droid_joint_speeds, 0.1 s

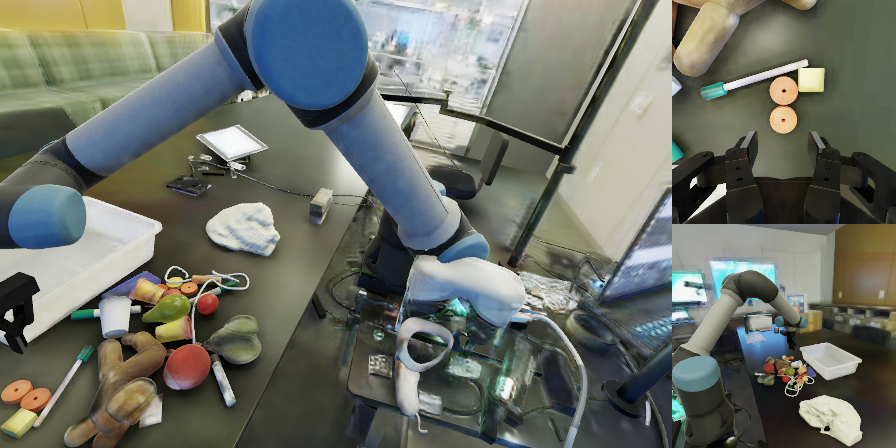R joints -149 -45 80 -126 -90 211, 545 490 91, 0 0 -100, 0 100 0, 46. Camera 39 666 592, 15 -84 -53, -95 -27 15

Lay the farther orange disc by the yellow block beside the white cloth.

[0.00, 0.14, 0.04, -0.19, 0.00, 0.00, 0.46]
